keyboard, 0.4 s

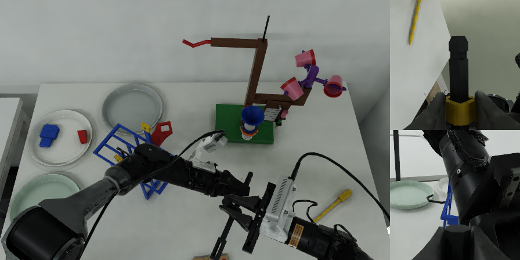R 68 696 223, -89 12 44, 43 -10 90, 16. L 100 730 266, 92 36 -15, 31 -91 -26, 19. Camera 912, 0 87 50, 100 0 0

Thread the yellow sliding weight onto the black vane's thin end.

R> x15 L> a1 s2 x13
